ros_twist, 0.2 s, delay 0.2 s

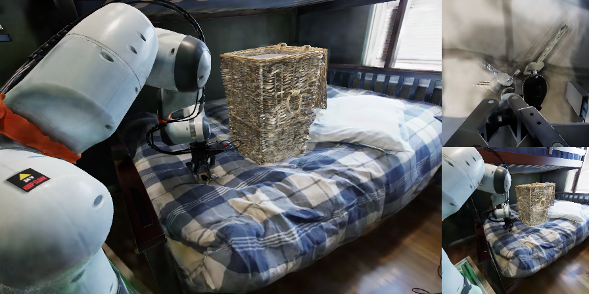R 570 335 -3, -2 -1 -100, -95 30 1, 54. Camera 19 -300 573, 65 60 -46, 63 -77 -10

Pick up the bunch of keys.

twist: {linear: {x: 0.001, y: -0.002, z: -0.026}, angular: {x: 0.00, y: 0.00, z: 0.00}}
gripper: {position: 0.049}
